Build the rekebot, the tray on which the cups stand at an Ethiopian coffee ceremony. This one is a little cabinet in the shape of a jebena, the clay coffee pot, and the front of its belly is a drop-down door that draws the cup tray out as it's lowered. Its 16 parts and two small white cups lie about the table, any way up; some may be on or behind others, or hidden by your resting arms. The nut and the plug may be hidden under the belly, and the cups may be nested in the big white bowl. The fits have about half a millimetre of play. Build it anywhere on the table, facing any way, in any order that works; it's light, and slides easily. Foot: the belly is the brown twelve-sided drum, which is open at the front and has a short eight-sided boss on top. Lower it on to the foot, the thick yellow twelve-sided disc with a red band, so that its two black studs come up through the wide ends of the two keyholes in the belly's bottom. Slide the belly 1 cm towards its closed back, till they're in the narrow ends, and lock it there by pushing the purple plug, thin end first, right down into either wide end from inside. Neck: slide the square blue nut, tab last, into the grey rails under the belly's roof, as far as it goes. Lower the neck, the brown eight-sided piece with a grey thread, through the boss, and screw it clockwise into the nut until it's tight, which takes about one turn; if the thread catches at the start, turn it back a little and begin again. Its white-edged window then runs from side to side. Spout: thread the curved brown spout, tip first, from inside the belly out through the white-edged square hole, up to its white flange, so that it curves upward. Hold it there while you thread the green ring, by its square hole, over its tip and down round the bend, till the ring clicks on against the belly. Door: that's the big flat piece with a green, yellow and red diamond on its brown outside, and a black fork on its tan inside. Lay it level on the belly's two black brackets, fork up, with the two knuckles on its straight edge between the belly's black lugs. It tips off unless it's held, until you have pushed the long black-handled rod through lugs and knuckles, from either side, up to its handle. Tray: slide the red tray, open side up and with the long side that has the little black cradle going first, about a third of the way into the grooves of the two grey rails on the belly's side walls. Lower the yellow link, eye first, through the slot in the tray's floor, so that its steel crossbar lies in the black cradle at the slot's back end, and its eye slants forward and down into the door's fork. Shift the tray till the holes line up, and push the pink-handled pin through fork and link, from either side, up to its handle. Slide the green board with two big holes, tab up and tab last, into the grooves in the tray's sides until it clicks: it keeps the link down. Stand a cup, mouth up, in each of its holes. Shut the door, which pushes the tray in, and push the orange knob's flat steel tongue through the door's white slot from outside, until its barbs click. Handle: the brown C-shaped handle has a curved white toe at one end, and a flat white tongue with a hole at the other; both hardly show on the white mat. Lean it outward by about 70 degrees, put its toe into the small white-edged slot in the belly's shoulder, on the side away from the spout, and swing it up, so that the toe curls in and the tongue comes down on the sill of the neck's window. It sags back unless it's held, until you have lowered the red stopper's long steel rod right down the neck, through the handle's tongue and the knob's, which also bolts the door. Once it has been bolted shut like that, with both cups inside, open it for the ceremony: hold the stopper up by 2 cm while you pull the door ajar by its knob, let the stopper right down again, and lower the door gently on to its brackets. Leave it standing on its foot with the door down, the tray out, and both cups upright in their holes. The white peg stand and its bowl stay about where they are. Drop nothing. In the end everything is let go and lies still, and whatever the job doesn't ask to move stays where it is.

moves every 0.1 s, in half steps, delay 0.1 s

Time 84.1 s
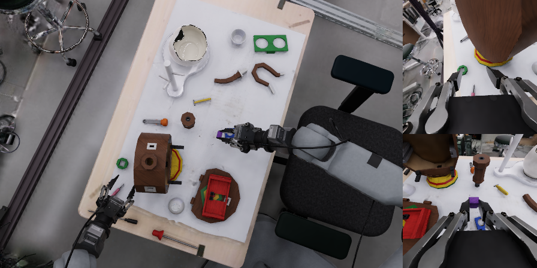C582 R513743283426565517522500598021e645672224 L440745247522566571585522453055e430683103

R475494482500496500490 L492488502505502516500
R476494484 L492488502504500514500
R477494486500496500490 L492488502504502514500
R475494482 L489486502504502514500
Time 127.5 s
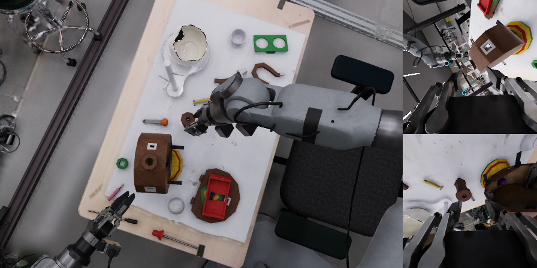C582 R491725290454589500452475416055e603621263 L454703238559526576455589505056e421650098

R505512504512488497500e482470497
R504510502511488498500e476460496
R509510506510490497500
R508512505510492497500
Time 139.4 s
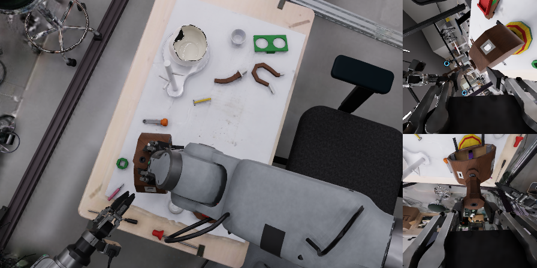C582 R463681260452587512477500403044e569565223 L454703238559526576455589505056e421650098

R498502501
R500508500
R500510500
R500510500
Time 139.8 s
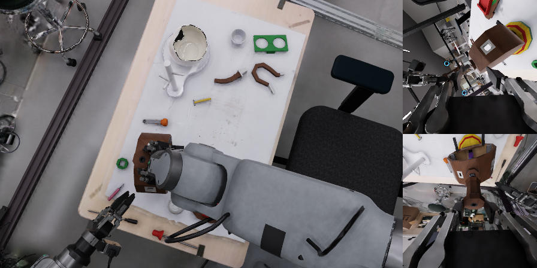C582 R463681260452587512477500403044e569565223 L454703238559526576455589505056e421650098

R500506500
hold
hold
hold
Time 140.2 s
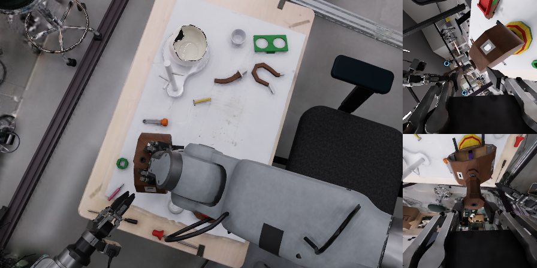C582 R463682260452587512477500403044e569566223 L454703238559526576455589505056e421650098

R500500500500500504490
R500498500501498506490
hold
hold
hold
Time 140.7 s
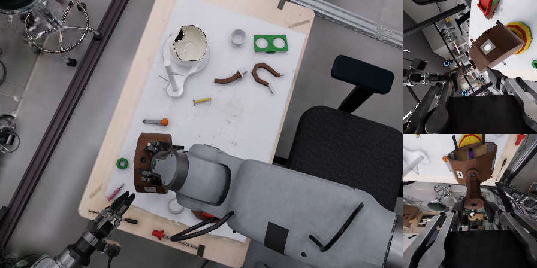C582 R463682260450586512477500403044e570566224 L454703238559526576455589505056e421650098

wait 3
R499504498
R499508498
R500508500
R500508500
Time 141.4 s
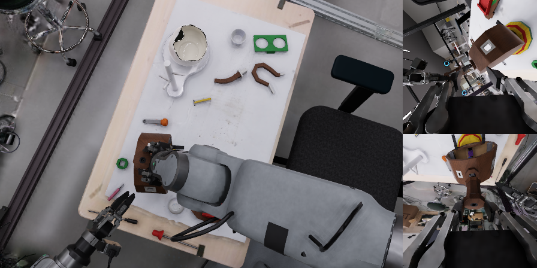C582 R463683260450586512478500403044e570566224 L454703238559526576455589505056e421650098

R501510502
R501508502
R500508500
R500510500
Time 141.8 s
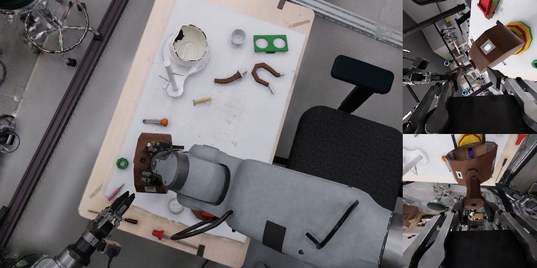C582 R463684260449585512478500403044e570566225 L454703238559526576455589505056e421650098

R500508500
R500504500
hold
hold
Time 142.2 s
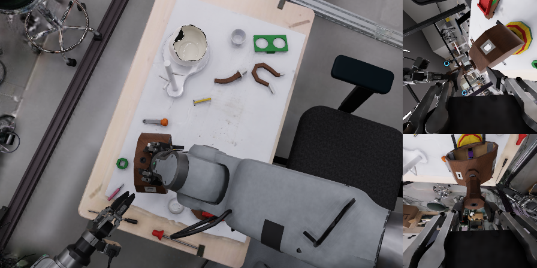C582 R463685260450586512478500403044e569566225 L454703238559526576455589505056e421649099

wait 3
R500506500 L494492506501504509500
R500512500 L489482509501506518500
R500516500 L482472513504506521500
R500512500 L486478511503504517500e499454517
R500514500 L482486513504506521500e498448524
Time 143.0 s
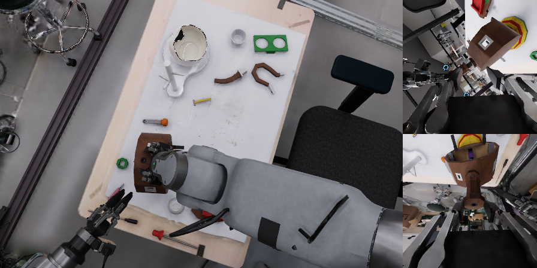C582 R462687260450586512477500403044e568567226 L452700240559531575446584507056e421646101

R500518500 L478500514502508529500
R502516499 L480498512502504522500
R500508500500510500490e500504507 L484504512503504520500
R501504502500520500490e497500499 L481518511500506523500e504468526
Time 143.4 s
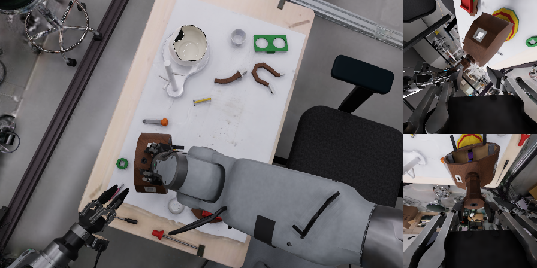C582 R462690261450586513476501403044e566568227 L449699242556540573433573512056e421638105

R500502496500520500490 L482518513502506522500e505464532
R501502497500518500490 L480520510502506522500
R502502499500516500490 L482526509500506519500
R500500500500516500490 L485524509501504518500
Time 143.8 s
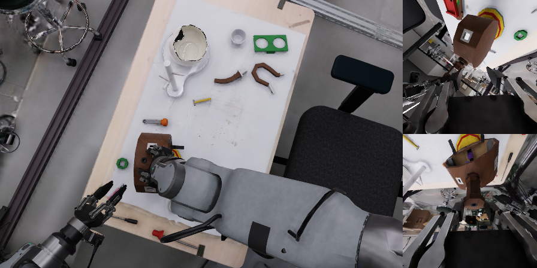C582 R462690261452586520462500408044e565567225 L445703245552548571423562516056e422634110

R502500499500516500490e500504507 L485524509501504518500
R502502499502508499490e509508518 L491516505500502512500
R498502497500508500490 L492516507502502511500
R499500498500512500490 L488522507501504513500e504488518
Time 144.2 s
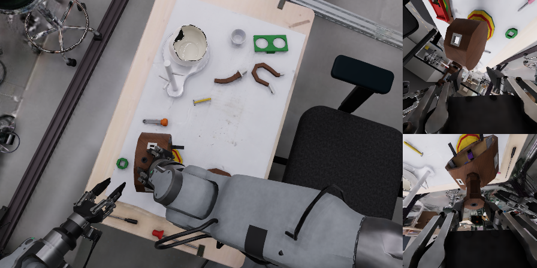C582 R463690261455586525453500412044e564567226 L443707246549552570417553518056e422633113

R500500500500514500490 L488528507499504514500e505488523
R500500500500514500490e498504508 L485526507500504516500
R500500500500512500490e502508515 L487522506501504513500
R499502498498512501490 L488522507502502511500
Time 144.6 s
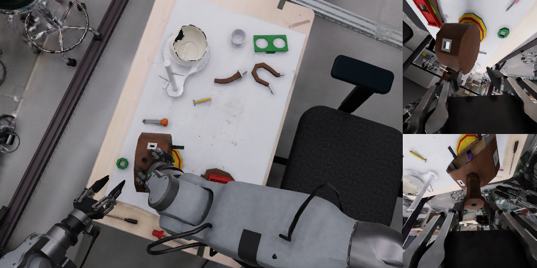C582 R463690261458586529444501417044e563567225 L441712248546557569413544521056e423632116

R500502500500514500490 L488526507503502512500
R500500500500514500490 L489532505501504513500
R500500500500514500490e496508512 L491532505498504513500
R500500500500512500490e501512521 L491526505499502510500
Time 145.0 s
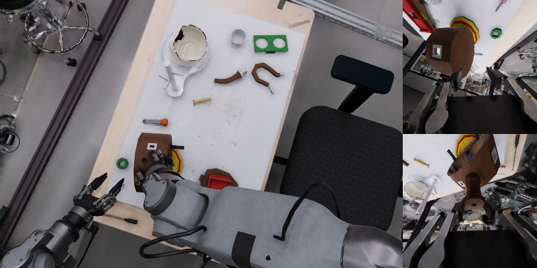C582 R463690261461586533436500423044e561567225 L439717249542560568410536524056e423632119

R499502498500512500490 L493526504501502509500
R500502500500514500490 L490530503502502511500
R500500500500514500490 L490534503500502512500
R500500500500514500490e495510515 L492532502499502510500
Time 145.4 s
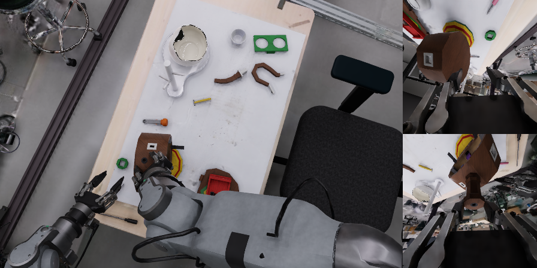C582 R463690261464586537428500430044e560568227 L437722251539562568408529526056e424633121

R498500501500512500490e499512522 L493526504500502507500
R497502499498512501490 L493528504500502507500
R500500500500514500490 L492530502501502509500
R500500500500514500490 L492532502501502509500
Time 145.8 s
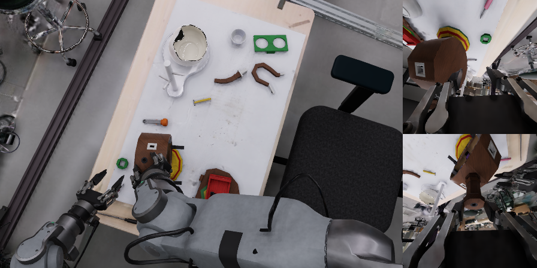C582 R463690261468586540422500438044e558570229 L436727252536564568407523528056e424635123

R500500500500514500490e492510514 L492534502501502509500
R500500500500512500490e496514521 L495528503500502507500
R497502499500512500490 L494528501500502507500
R498502501500514500490 L492530502501502509500
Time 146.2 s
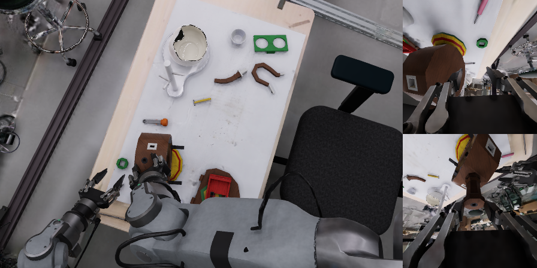C582 R464690262472586543416500446044e556571230 L435733252533566568406517529056e424636126

R500500500500514500490 L494534501500502507500
R500500500500514500490e492512517 L495534503500502507500
R500500500500512500490e495516522 L492528502500502507500
R497502499498512501490 L494526501500502504500
